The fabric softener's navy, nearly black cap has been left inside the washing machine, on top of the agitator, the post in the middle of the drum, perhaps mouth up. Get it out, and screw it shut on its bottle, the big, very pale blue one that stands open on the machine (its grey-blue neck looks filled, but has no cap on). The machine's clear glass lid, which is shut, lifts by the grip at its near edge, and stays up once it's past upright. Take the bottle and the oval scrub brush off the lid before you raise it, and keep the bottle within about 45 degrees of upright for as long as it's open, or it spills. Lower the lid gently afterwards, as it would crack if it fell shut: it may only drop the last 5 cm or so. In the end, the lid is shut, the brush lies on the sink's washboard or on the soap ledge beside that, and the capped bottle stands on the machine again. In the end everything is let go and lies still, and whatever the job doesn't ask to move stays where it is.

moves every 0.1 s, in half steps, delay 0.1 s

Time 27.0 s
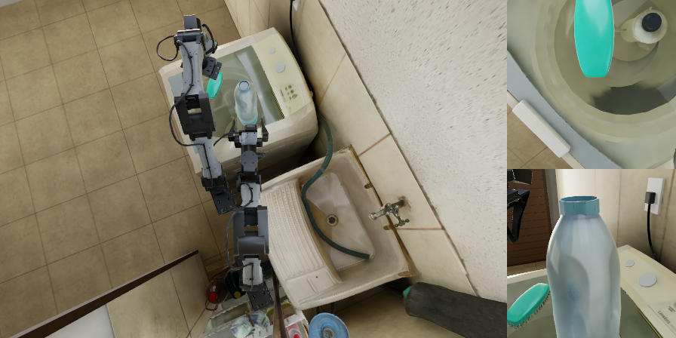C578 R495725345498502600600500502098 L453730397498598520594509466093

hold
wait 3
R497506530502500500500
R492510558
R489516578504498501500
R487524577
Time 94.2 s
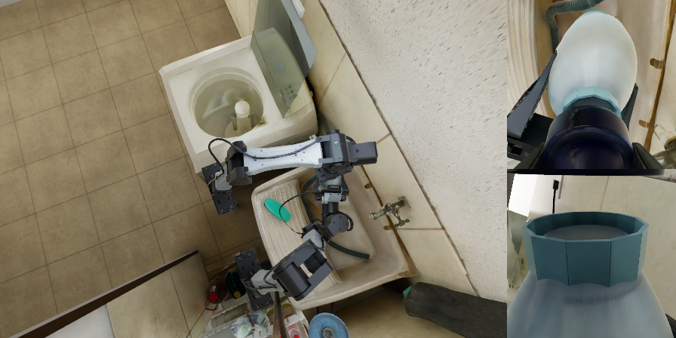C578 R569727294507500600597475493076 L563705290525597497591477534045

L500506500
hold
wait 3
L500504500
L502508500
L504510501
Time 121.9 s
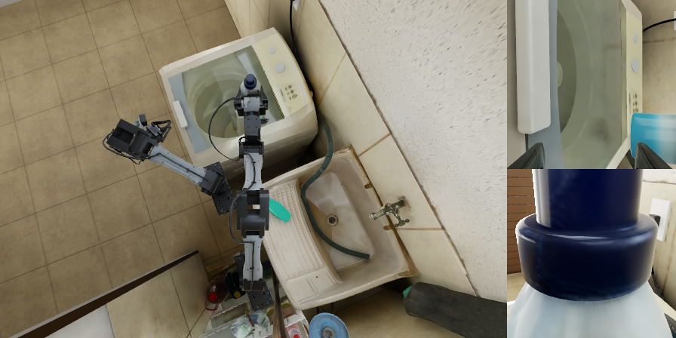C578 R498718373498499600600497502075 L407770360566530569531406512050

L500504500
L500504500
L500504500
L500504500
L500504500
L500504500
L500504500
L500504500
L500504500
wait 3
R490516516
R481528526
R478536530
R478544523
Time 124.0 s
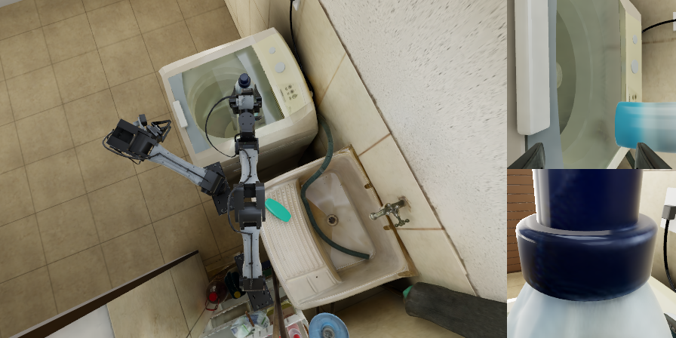C578 R493726379496499600600497504075 L407770360565530570531405511050

R506514501
R504518501
R504520501
R504518499
R504518499
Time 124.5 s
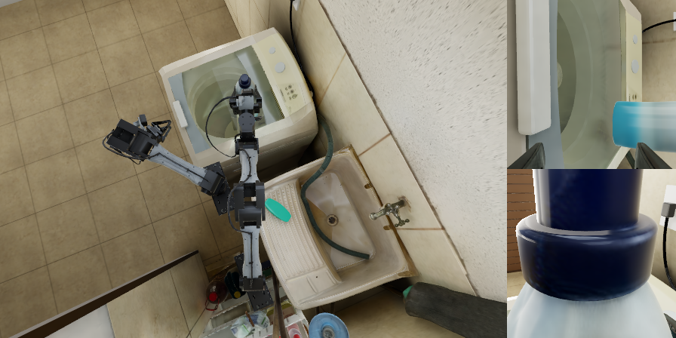C578 R493727380496499600600497503075 L407770360566529570531405511050

R504516499
R504518499
R504518499
R504516499
R504516499
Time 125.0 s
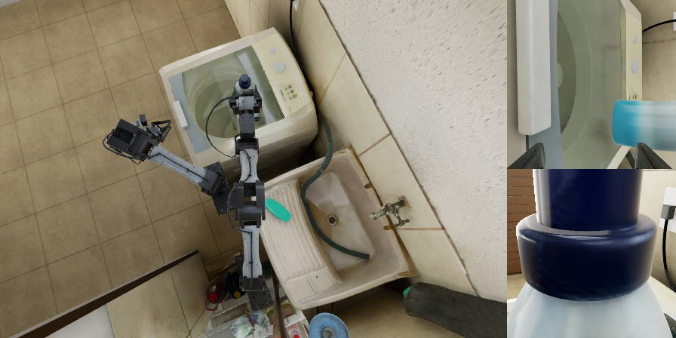C578 R493727380497498600600497503075 L407770360566530570531405511050

R504516499
R502516499
R502516499
R502516499
R502516499
R502516499
R502514499
R502514499
R502514499
R502514499
R502514499
R502514500
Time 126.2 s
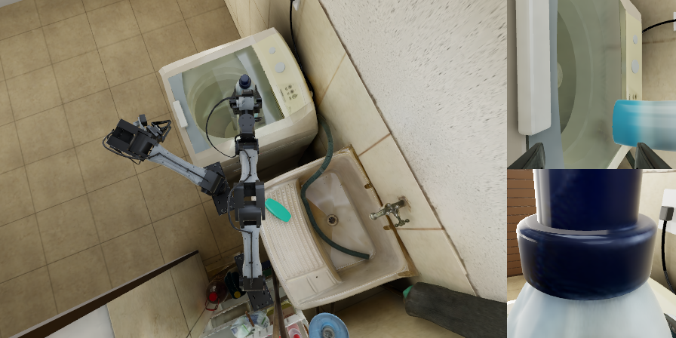C578 R493727380497497600600497503075 L407770360566530570531405511050

R502514500
R502514500
R500514500
R500514500
R500512500
R502512500
R500512500
R500512500496500499524
R500512500496500499525
R500512500496500501521
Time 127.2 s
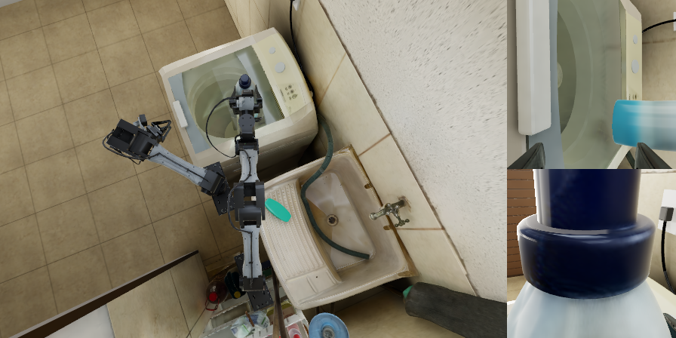C578 R494727380497497600600497503087 L407770360566530570531405511050

R498512500
R498510500
R498510500
R499504471
R498498442
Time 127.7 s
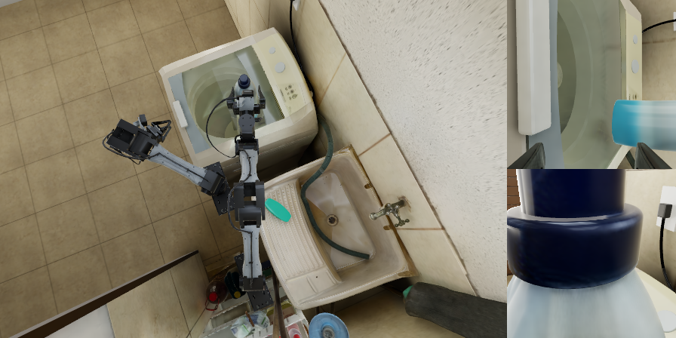C578 R494729379498498600600497502098 L407770360566530570531405511050

R498480442
R499414438518498501500
R500360436531498500500
R500356451533498500500
R497368472532498502500
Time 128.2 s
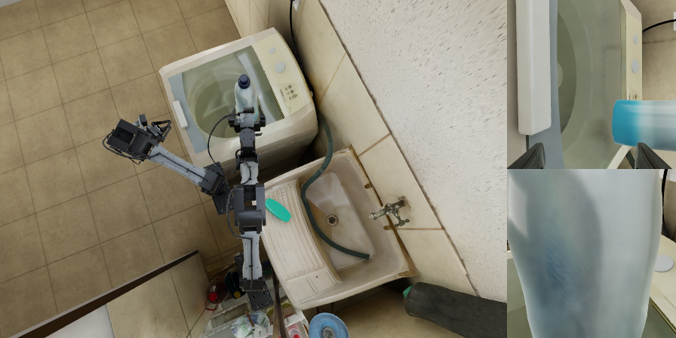C578 R494742365498511599600497502098 L407770360566530569531405511050

R498390467529498501500
R499418446518498501500
R499422440516498500500
R497406462522498502500
R497398472525498500500
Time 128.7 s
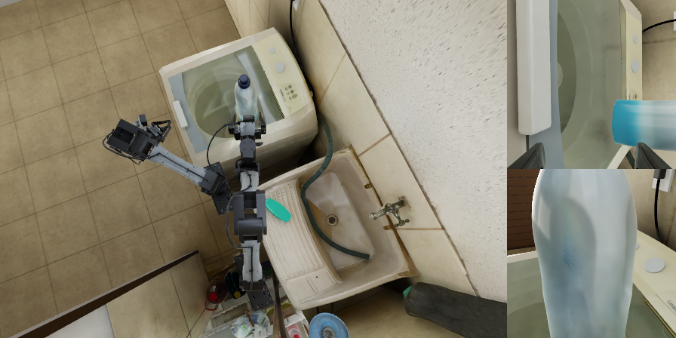C578 R494738356498509600600497502098 L407770360566530569531405511050

R499406473523498500500
R498416468520498501500
R499418473520498501500
R497418479520498501500
R499418481520498501500
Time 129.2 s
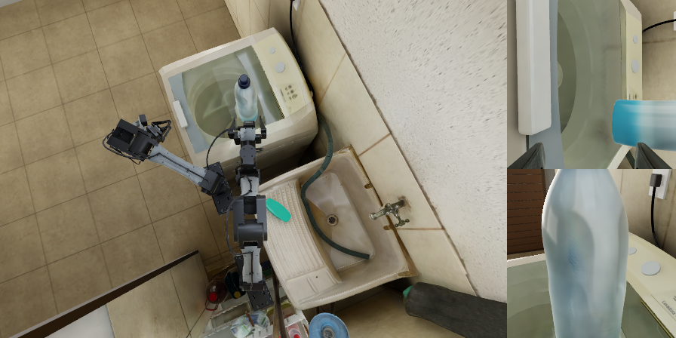C578 R494735351498507600600497502098 L407770360566530569531405511050

R497420481518498501500
R497420481518498501500
R496422483518498501500
R499424489518498501500
R499426496518498501500
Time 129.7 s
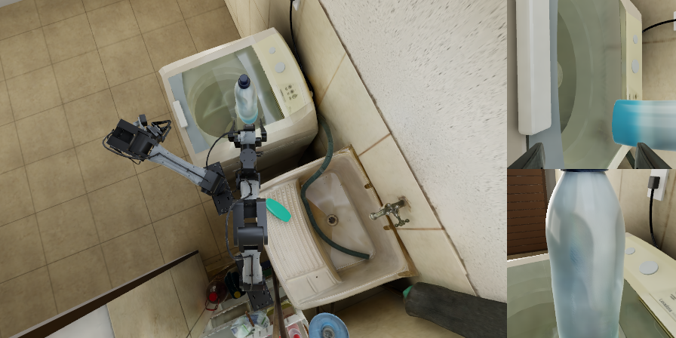C578 R495734347498506600600497502098 L407770360566530569531405511050

R499428498518498501500
R497430497518498501500
R497430497518498501500
R497436497516498500500
R499456498510498501500
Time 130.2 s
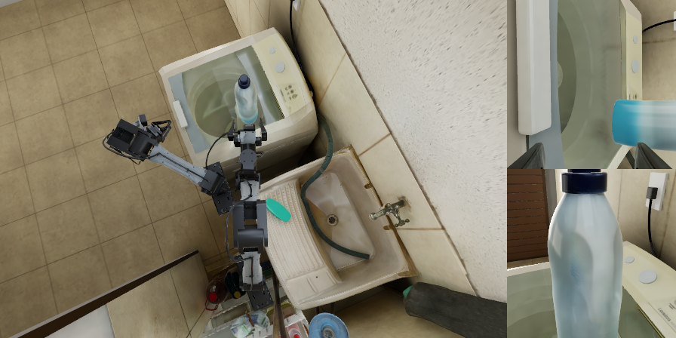C578 R495728347498501600600497502098 L407770360566530569531405511050

R498484500
R498506501
R498514501
R498514501
R498512501
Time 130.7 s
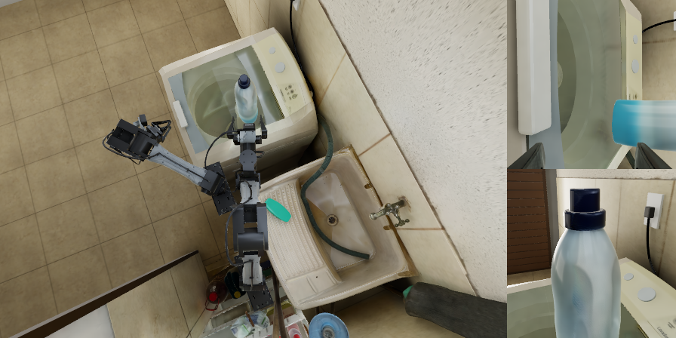C578 R494723347498497600600497502098 L407770360566530569531405511050

R500512502
R500512502
R500512502
R500510502
R501510502
R500508502
